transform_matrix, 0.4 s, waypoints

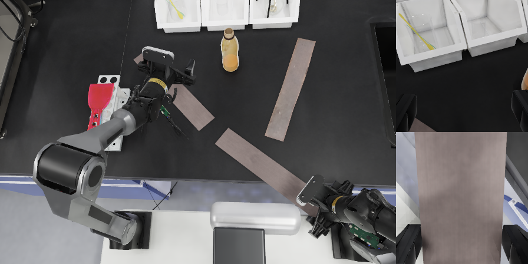R 68 -218 2, 10 15 -98, 80 -60 0, 64. L 455 172 144, 89 -22 -39, -27 -96 -10, 78. Camera -20 -9 834, 34 14 -93, 4 -99 -14
right matrix: 0.593 0.798 0.105 0.068 0.785 -0.602 0.145 -0.218 0.179 -0.004 -0.984 0.002; gripper: 0.064
left matrix: 0.357 -0.273 0.893 0.455 -0.194 -0.957 -0.215 0.172 0.914 -0.096 -0.395 0.144; gripper: 0.078

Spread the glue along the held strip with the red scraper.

right matrix: 0.594 0.797 0.105 0.069 0.784 -0.604 0.147 -0.217 0.181 -0.005 -0.983 0.002; gripper: 0.024
left matrix: 0.578 -0.119 0.808 0.395 -0.201 -0.980 0.000 0.294 0.791 -0.162 -0.590 0.155; gripper: 0.069
